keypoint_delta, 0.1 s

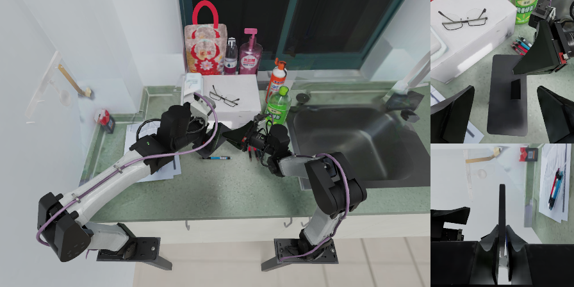R 37 721 477, -86 3 52, 2 100 -3, 7. L -22 643 450, 58 39 71, 77 1 -64, 85. Camera 920, 0 85 52, 100 0 0

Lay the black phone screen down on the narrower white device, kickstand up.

R500501499499502495498487496 L502513498506508484505509497
